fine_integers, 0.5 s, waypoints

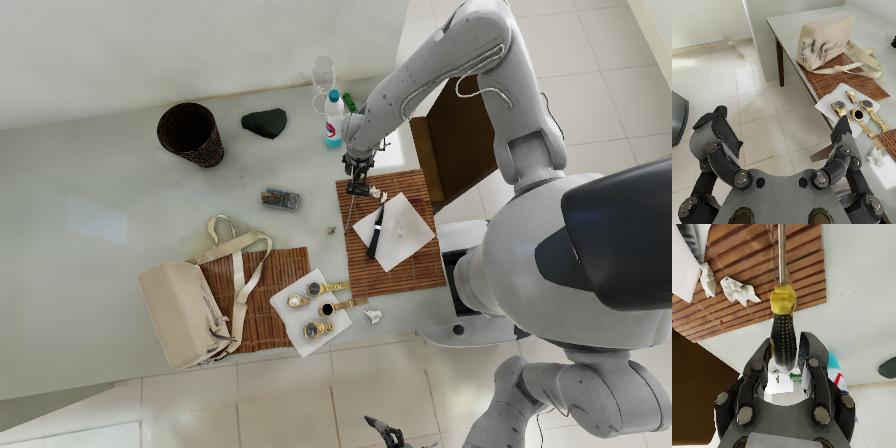R 343 -391 82, 0 0 -100, 96 -29 0, 35. L 456 339 248, 93 -26 -27, -27 -96 -1, 121. Camera 459 14 1021, -2 -24 -97, -99 13 -1
34331,-39091,8159,25248,18685,-78,3519,45632,33900,24801,23658,-3428,17902,12060

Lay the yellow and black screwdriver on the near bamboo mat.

32187,-34532,8200,26827,16413,-86,1750,45632,33900,24801,23658,-3428,17902,12060
